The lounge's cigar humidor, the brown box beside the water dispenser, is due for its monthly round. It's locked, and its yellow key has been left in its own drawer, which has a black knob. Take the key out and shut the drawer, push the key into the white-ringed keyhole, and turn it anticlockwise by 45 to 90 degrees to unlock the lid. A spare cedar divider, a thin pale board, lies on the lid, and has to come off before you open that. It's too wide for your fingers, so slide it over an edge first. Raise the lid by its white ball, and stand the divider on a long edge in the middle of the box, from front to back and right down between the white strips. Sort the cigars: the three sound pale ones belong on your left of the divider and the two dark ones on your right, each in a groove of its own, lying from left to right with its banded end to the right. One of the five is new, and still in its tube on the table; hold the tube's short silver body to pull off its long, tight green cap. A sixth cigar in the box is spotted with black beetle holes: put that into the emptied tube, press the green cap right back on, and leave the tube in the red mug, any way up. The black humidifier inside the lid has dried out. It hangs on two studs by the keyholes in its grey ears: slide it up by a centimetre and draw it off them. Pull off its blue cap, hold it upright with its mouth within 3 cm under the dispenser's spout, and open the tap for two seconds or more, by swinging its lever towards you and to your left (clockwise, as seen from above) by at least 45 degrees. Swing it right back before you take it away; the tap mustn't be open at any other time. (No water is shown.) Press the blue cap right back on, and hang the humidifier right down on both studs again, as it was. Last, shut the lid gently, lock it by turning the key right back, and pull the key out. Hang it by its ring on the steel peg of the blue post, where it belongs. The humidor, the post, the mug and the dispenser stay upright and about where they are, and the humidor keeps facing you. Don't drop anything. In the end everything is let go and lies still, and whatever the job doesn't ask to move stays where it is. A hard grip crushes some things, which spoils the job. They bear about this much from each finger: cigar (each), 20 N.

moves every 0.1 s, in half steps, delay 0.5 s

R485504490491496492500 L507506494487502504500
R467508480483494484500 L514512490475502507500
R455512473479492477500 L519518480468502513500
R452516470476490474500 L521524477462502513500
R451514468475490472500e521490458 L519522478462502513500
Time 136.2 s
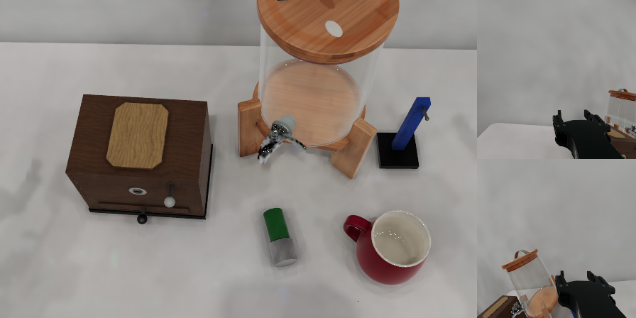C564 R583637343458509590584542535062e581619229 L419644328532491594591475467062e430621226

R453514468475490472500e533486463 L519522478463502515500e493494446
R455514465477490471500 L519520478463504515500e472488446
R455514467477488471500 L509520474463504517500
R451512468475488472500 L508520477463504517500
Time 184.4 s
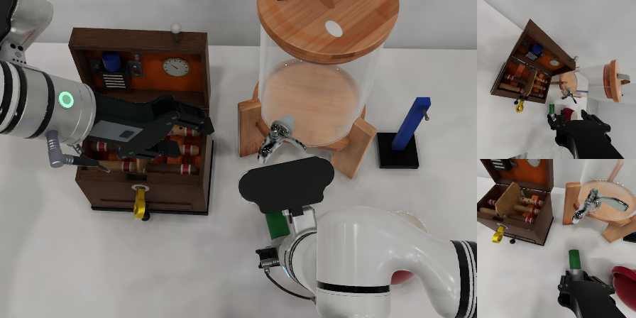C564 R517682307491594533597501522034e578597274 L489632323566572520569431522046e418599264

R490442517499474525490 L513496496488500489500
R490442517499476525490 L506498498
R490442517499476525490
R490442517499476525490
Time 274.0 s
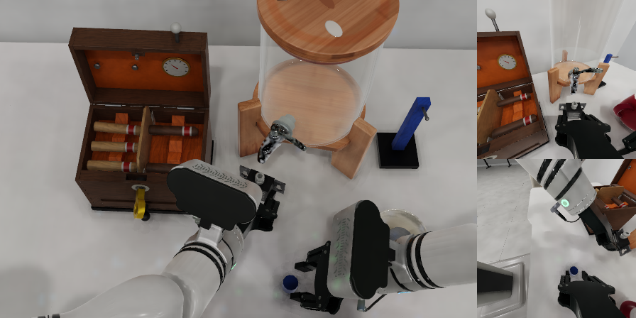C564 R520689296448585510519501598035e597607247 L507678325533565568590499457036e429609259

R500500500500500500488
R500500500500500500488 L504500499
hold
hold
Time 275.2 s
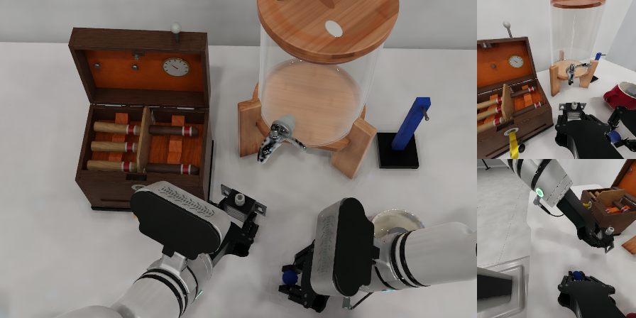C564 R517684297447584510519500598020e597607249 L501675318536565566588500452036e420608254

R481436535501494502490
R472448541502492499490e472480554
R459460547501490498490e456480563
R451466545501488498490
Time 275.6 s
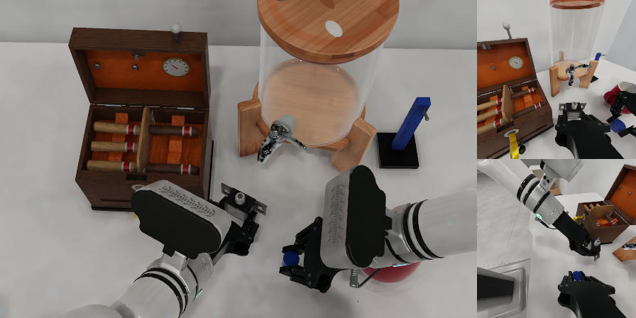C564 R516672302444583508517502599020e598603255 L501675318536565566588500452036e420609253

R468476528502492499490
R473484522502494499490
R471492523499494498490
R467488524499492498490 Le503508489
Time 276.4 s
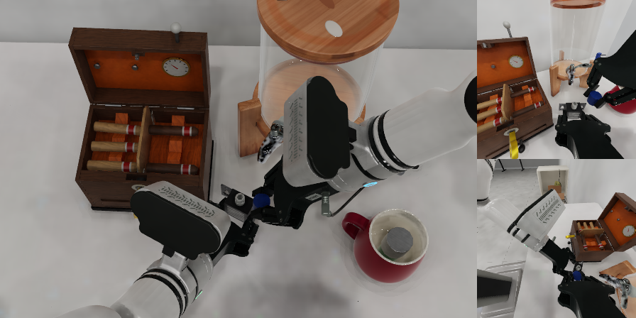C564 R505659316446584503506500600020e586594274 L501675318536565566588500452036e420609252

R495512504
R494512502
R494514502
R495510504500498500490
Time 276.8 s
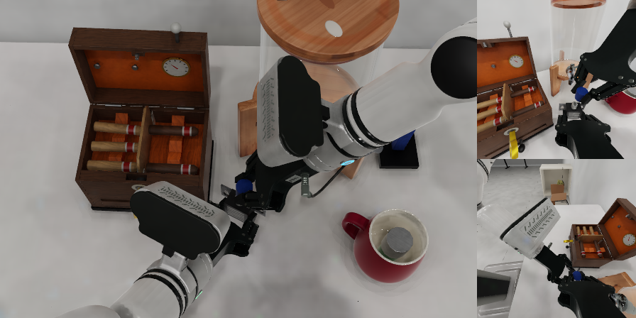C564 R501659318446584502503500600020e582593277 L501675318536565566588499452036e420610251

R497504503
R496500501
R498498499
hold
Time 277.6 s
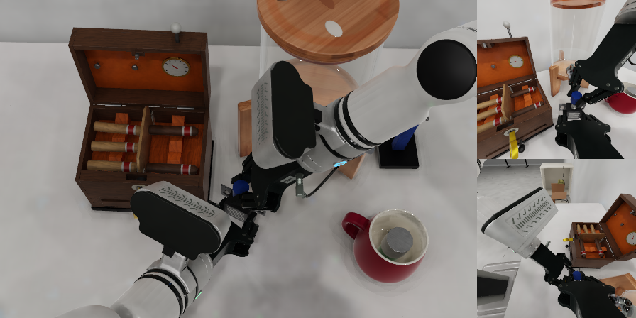C564 R501662319446584502503500600020e580593277 L501675318536565566588500452036e420610251

R499510498
R500512500
R502514499
R502514499
R502510501
R502506501
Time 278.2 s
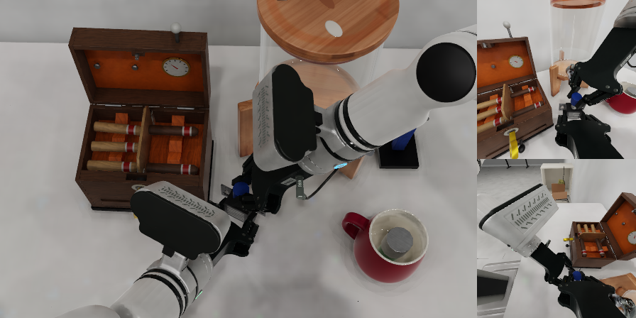C564 R501663319446584502502500600020e580594277 L501675318536565566588500452036e420610251

hold
hold
hold
R501508502
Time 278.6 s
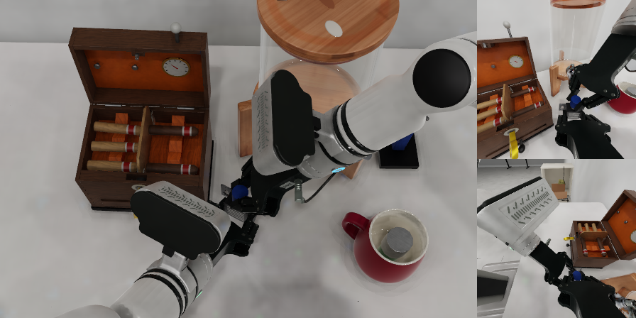C564 R500665319446584501502500600020e579595276 L501675318536565566588500452036e420610251

R500512500
R502510499
R502512499
R502514499
R502512499
R504508501 L502496499
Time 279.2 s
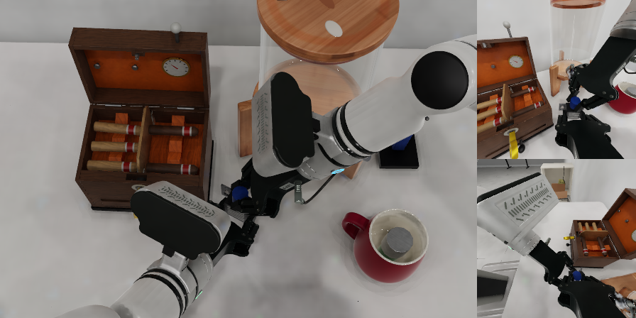C564 R500667319446584501502500600020e579595276 L501675318536566566588500452036e420610251

R506506500 L504496499
R506506500 L504494501
R506506500 L504496501
R506506500 L504496501
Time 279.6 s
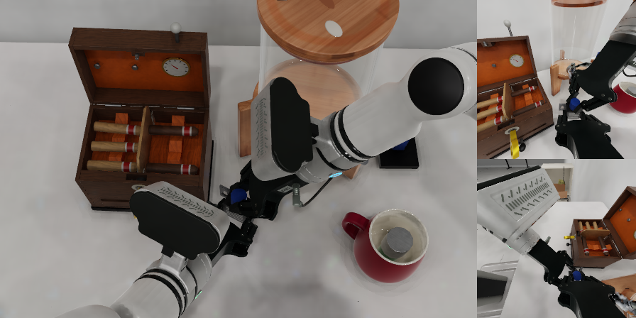C564 R500668319445584501502500600020e578596276 L500676318536566566588500453036e420610251

R507506502 L504496501
R507506502 L504496501
R506506500 L504496501
R506506500 L504496501
R507506502 L504496501
R507508502 L504496501
R506508500 L504498501
R506508500 L504498499
R506508500 L504498499
R506508500
R506508500
R506508500
R506508500
R508508500
R504504501
R502502499500500500490
R502502499500500500516
R502504499500500500516
R502504499499500498512
R501502496 L488510501
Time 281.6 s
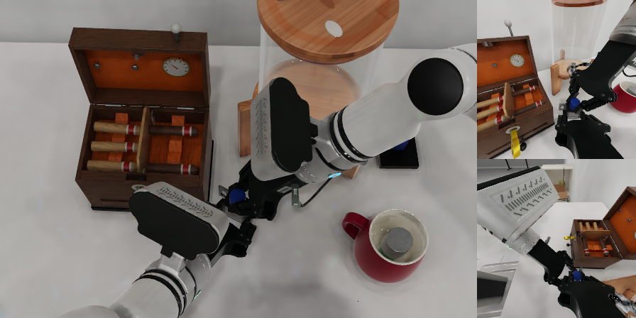C564 R500668319445584501502500600020e578596276 L500676318536566566588500452036e420610251

R498500494 L480512504497496505490
R498500494 L480512504497496505490
R499500496 L482510503499496504490
L488508501
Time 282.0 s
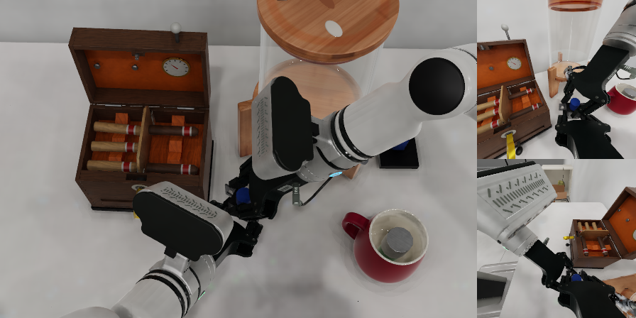C564 R500668319445584502503499600034e578596276 L503674317539564566587499451036e421610251

L491506498
L491506498
L494506500
L496504499
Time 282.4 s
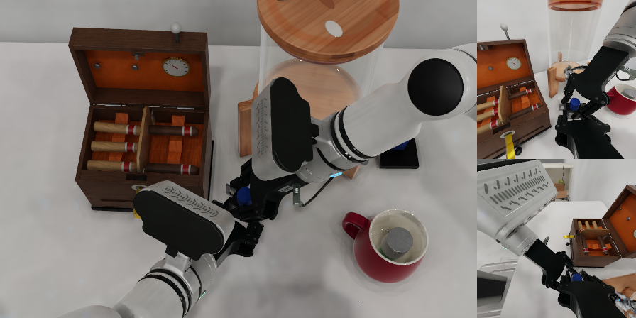C564 R500668319446584502503500600035e578596276 L502674318537565566587499451036e421610251

hold
R513478502 L506498498
R526458503 L506498498
R542452488 L504498499
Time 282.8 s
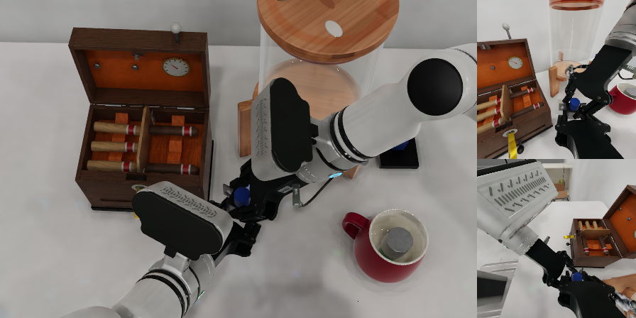C564 R500668319446584501502500600035e578596276 L501675318536565567588500452036e421610251

R549458469
R538474472
R530484475 L495472506503508503490
R529486469 L491442511508514506490
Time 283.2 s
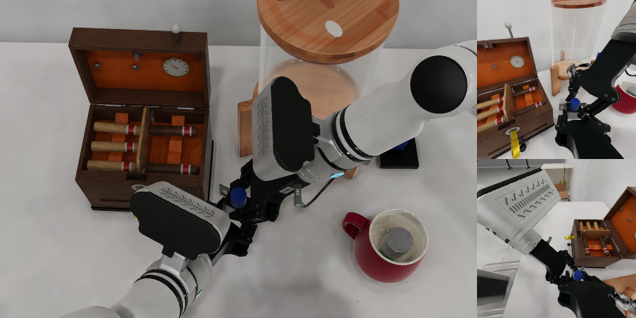C564 R503663318445584501502500600035e582595275 L501675318536566567588500453036e421610251

R526490474 L486446517508512506490
R516496489 L477450521506508507490
R506500500 L470442525506506507490e470468513
R505500503 L467434530509506508490e468466511
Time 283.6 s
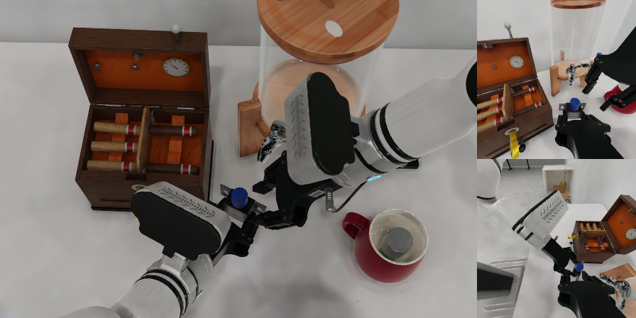C564 R508658312445584501502500600035e589594272 L501674317537566566587500450036e419609252

R503500503 L476462517504502505490
R503500503 L462478526501490502490
R504500505 L447480534496480499490
R503500503 L440480538496476499490
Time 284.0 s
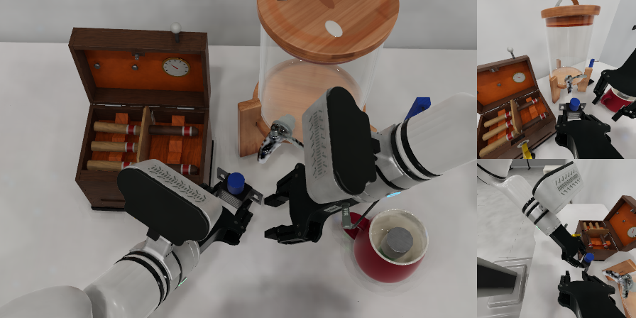C564 R511657308446584501502500600035e593594269 L498661321540564566582507444036e414602256

L442484537496474499490
L438488539493470498490
L447490534495476497490e503506497
L447490534495476497490e503508497
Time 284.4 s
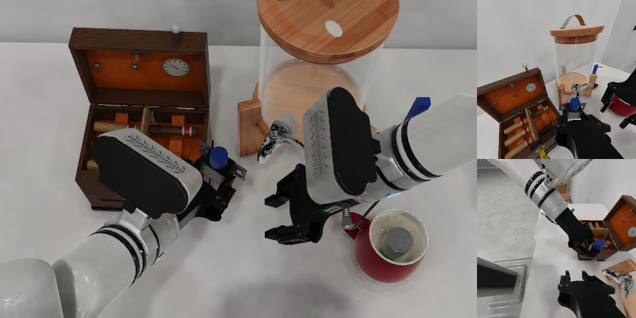C564 R511657308446584501502500600035e593594269 L490655326535564568585508449036e410598258

L441496534491470496490
L446494530493474498490
L453490532495476497490
L444492537493474498490
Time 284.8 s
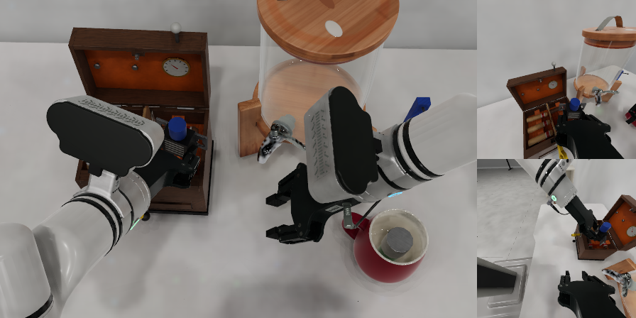C564 R512657309446584501502500600035e593594269 L478652334522567571594504467036e410596259

L449490533496478499490
L466498533496486499490e510502507
L477504536496492499490e512504507
L484506532498494499490
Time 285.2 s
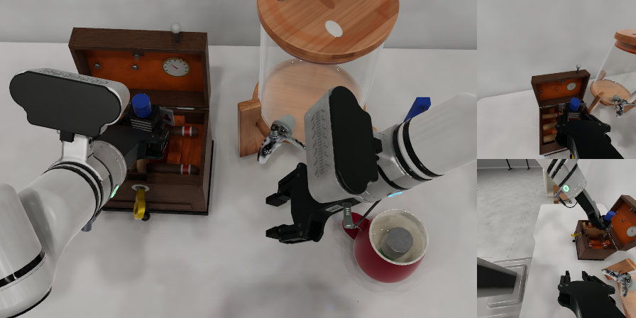C564 R512657309446584501502500600035e593594269 L467651341510570571599501485036e411596260

L496504528
L499502525
L502500520
L500500515
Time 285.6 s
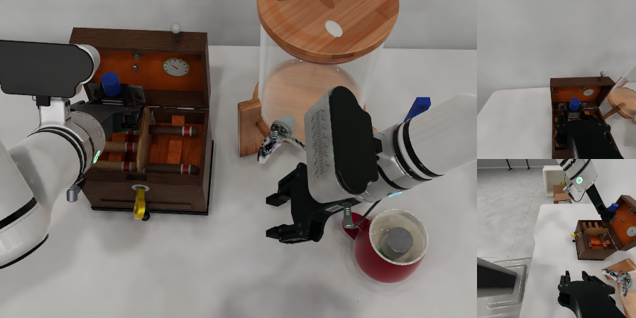C564 R512657309446584501502500600035e593594269 L460651347504572569600500494036e412595262

L502500514
L502500516
L502498516
L502498516
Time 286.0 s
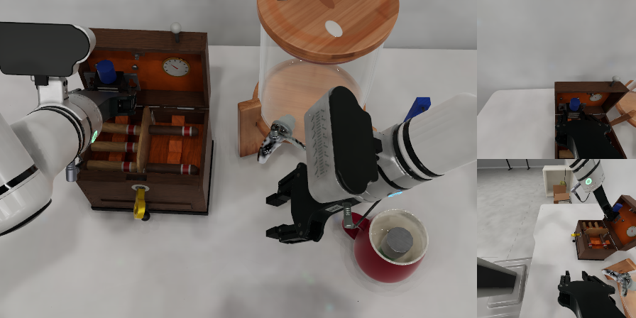C564 R512657309446584501502500600035e593594269 L459652352503572569600500495036e413595264

L501498510
L501498504
hold
hold
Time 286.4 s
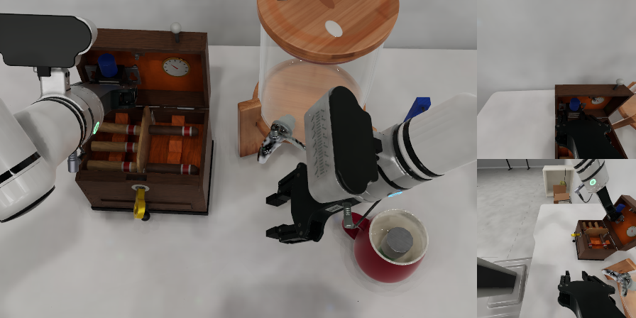C564 R512657309446584501502500600035e593594269 L459652355503572569600500496036e414594265

L500498506
L499500511
L501498512
L503498510
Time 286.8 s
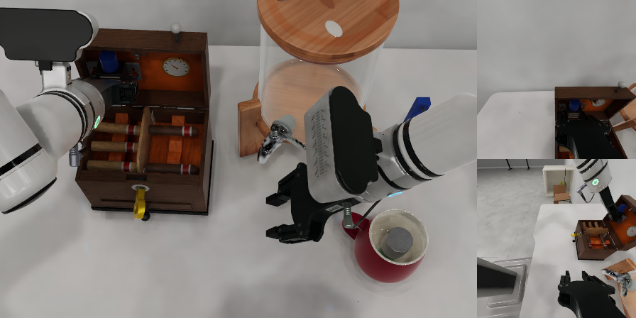C564 R512657309446584501502500600035e593594269 L459652355503572569600500495036e415594266

L502498508
L502500508
L503500510496502501490
L503500512492502500490
L502496508
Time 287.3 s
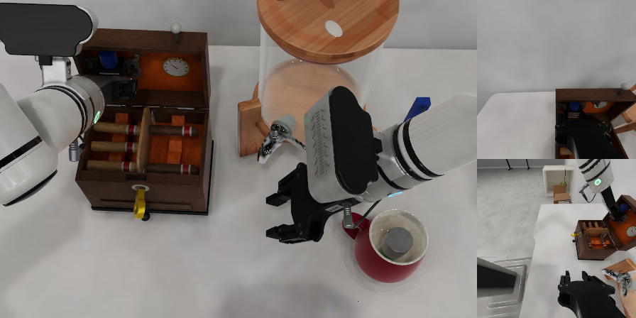C564 R512657309446584501502500600035e593594269 L459652357503572569600500495036e415594266

L501496504
hold
hold
R492490515502512501500 L498502501
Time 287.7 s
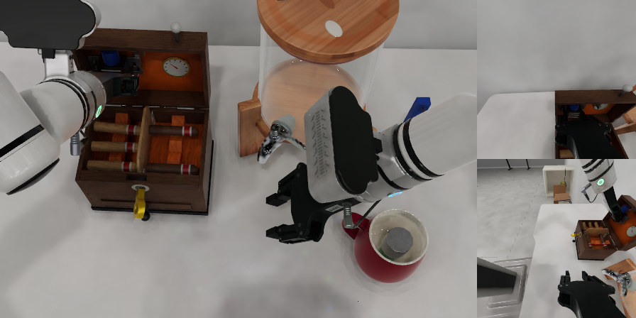C564 R512657309446584501502500600035e593594269 L459653359504575566600500495036e416592268

R482482530503524503500 L496504501502500501490
R474474539506530505500 L498508499
R470474542506534507500 L497512497504500501490
R466472541506534507500 L497512497506500498490
R468472542506534507500 L498514494
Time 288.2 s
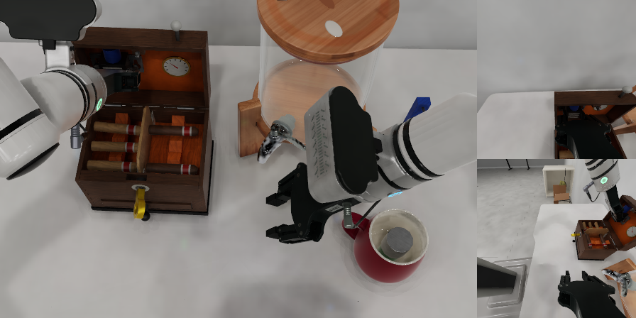C564 R511656310446584503506500600035e593594269 L459653359504575566600500495036e417592269

R467470543506532507500 L499510496502498499514
R466470541506534505500 L499506498500500500511
R466470541507534504500 L499504498500500500509
R465472539507532504500 L497504497
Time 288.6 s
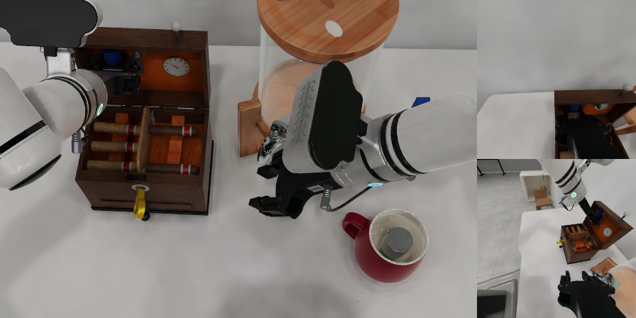C564 R506650320446581522535498594035e591596269 L459654359504573569600500494036e416593267

R465474539506532505500 L497504497
R465472537506532505500 L499504496
R465472537505532503500 L499504498
R465474539505534503500
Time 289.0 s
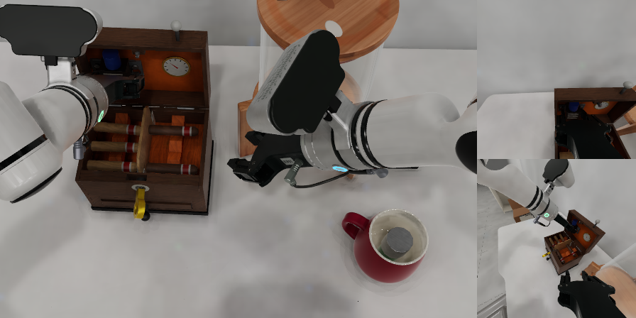C564 R500644329451578539559496581035e584598271 L459655359504572570600500494045e416595266

R466472541506534505500 L499492490
R465472539506532505500 L497482482
R465472539505534503500 L497470474
R465472539505534503500 L493462467
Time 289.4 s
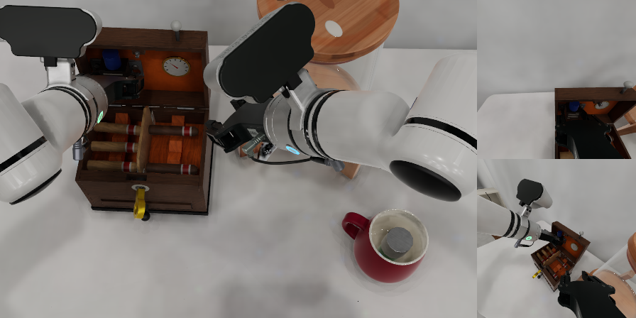C564 R496640337459575552576496565035e574599274 L459655359504572569600500495045e416595266

R463470538506534505500e426452523 L486456465491498490494
R465470539506534505500e428442523 L476456465484498480494
R471470537506528500500 L469462478480498474500e455470482
R471474531504526501500 L468476484477496471500e464474483
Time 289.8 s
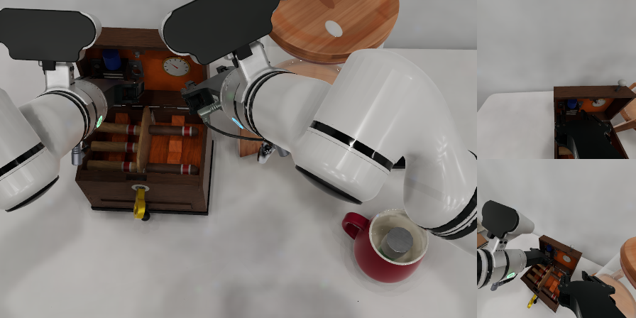C564 R490634348474572565592498540035e558595278 L459651354504572569600500494045e413593265

R479486514502514501500 L471480487477496469500
R487494499e492474509 L471476487477496469500
R497502497e508478512 L471474487476496467500
L473474487476496467500
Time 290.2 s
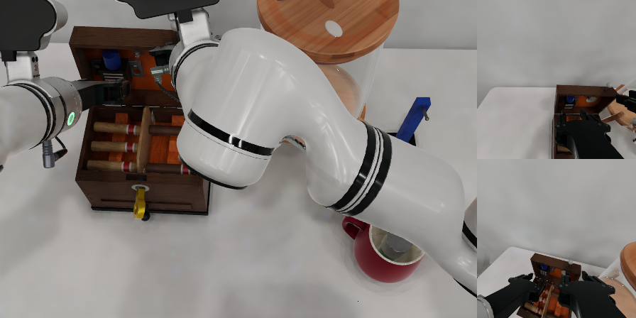C564 R485628356488569571599500516035e545588281 L456643348515579560599484496040e406588263

L475480484476496467500
L480482481478498467500
Re505482509 L493502469488498464500
Re507478510 L502520458497496461500
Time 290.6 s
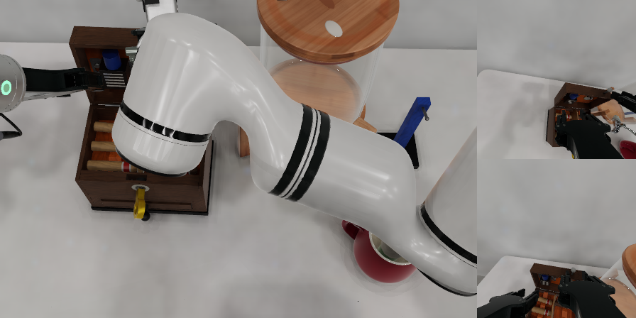C564 R483627357491568573599501512035e540584282 L451639345532583546593463502040e401583261

R503496503 L505546446503496466500
L510552447508496471500
L515548452509496474500
L516548454510494476500
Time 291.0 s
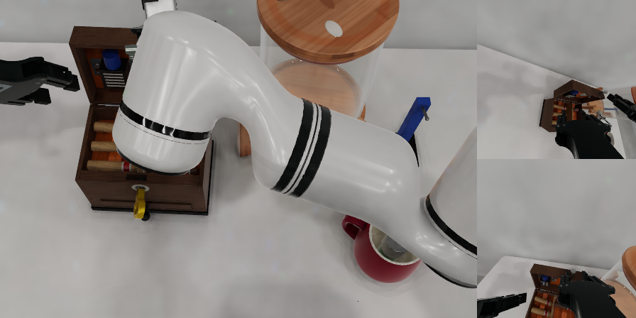C564 R482627356491569572599501512035e541582283 L448637341549579538583445507040e399584257

Re505482509 L518548455512496476500
Re505480509 L520552453512496476500
L518550453511494474500
L518546455512494476500
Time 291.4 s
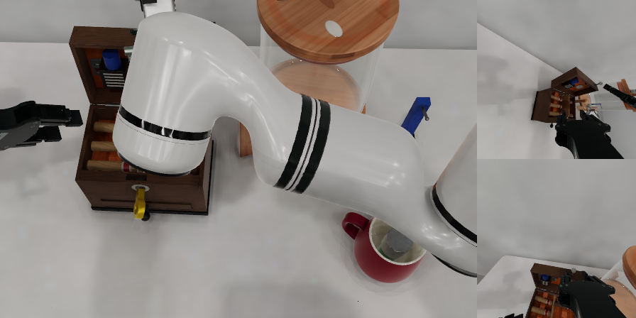C564 R483627357491568573599500512035e541580284 L450646331564565542570428505040e399596243

L516540460508496479500
L513530471506496484500
L510522478504496486500
Re502482506 L510518483505498488500
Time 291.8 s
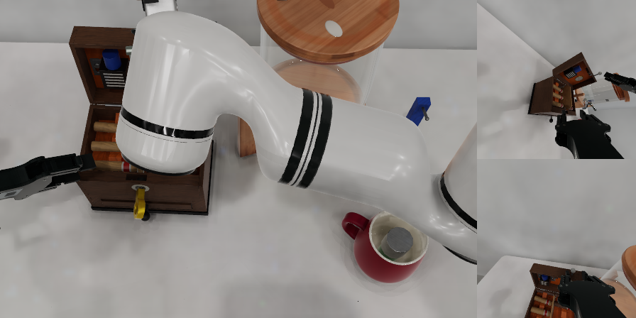C564 R483627357491568573599500512035e542578285 L453656322572549549558418498040e405606231

Re502482508 L506516486504500491500
L505510490504500493500
L507506494505500494500
L506506492503498495500
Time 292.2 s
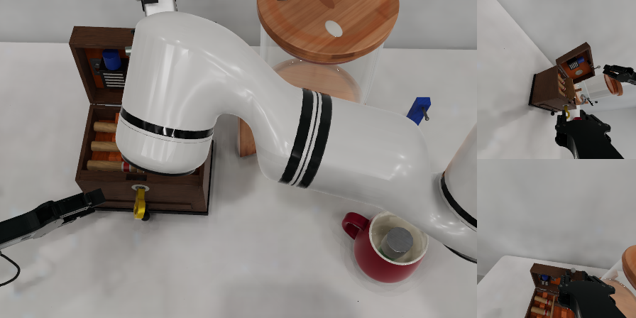C564 R483627357491568572599501512035e542577285 L456663314576537553547412494040e411612226

L506506492503498495500
L504510491505498494500
L503508495
Re501488504
